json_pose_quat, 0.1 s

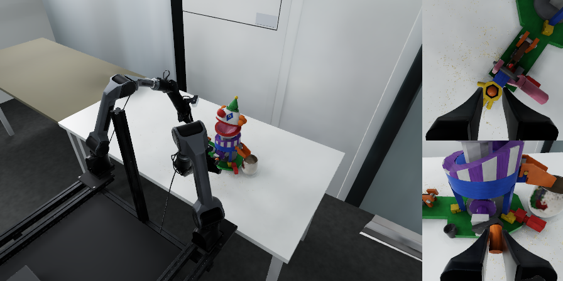R 304 -106 67, 86 -8 -50, -11 -99 -2, 15. L 449 156 91, 20 -37 -91, -87 -50 1, 25. Camera -458 -636 948, 63 45 -63, 59 -81 1
{"right": {"position": [0.304, -0.106, 0.067], "rotation": [0.020, 0.863, -0.051, 0.502], "gripper": 0.015}, "left": {"position": [0.449, 0.156, 0.091], "rotation": [0.113, 0.845, -0.489, 0.182], "gripper": 0.025}}

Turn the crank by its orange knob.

{"right": {"position": [0.305, -0.099, 0.076], "rotation": [0.021, 0.862, -0.046, 0.504], "gripper": 0.000}}
